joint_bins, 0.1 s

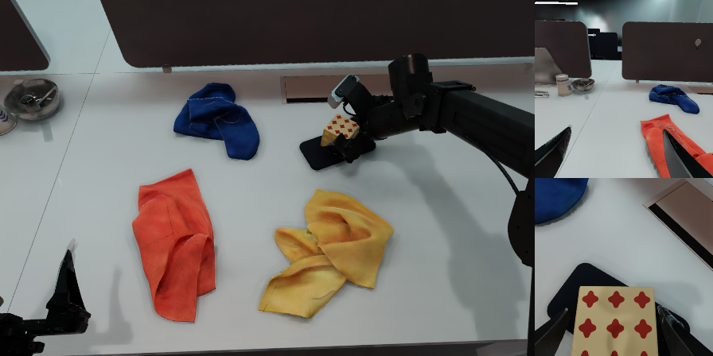R joints 6 131 106 -30 -28 -37, 551 -159 41, 40 52 -75, 78 -63 -2, 87. L joints 1 1 1 4 1 0, 246 298 175, 100 0 1, 0 -100 1, 88. Camera 80 12 593, 56 -2 -83, -4 -100 0

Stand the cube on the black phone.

124 119 125 121 126 125 255 128 128 128 128 128 128 255
